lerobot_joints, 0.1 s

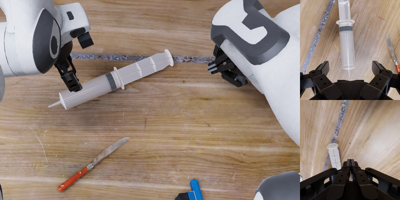R joints 9 22 -6 -114 50 142 -18, 652 -154 158, 24 45 -86, -83 -37 -42, 1. L joints -2 22 -3 -112 -10 138 24, 632 178 150, 7 -14 -99, -91 -41 0, 85. Camera 83 -23 1047, 47 2 -88, 3 -100 0
{"right_j1.pos": 9.3, "right_j2.pos": 21.9, "right_j3.pos": -6.0, "right_j4.pos": -114.2, "right_j5.pos": 50.0, "right_j6.pos": 142.0, "right_j7.pos": -18.4, "right_grip.pos": 1, "left_j1.pos": -1.9, "left_j2.pos": 22.2, "left_j3.pos": -2.7, "left_j4.pos": -111.8, "left_j5.pos": -10.4, "left_j6.pos": 137.8, "left_j7.pos": 24.0, "left_grip.pos": 100}

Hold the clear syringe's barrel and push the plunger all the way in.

{"right_j1.pos": 8.4, "right_j2.pos": 24.2, "right_j3.pos": -5.0, "right_j4.pos": -111.5, "right_j5.pos": 51.5, "right_j6.pos": 141.5, "right_j7.pos": -20.8, "right_grip.pos": 1, "left_j1.pos": -2.0, "left_j2.pos": 24.0, "left_j3.pos": -2.8, "left_j4.pos": -110.4, "left_j5.pos": -11.0, "left_j6.pos": 138.5, "left_j7.pos": 23.4, "left_grip.pos": 100}
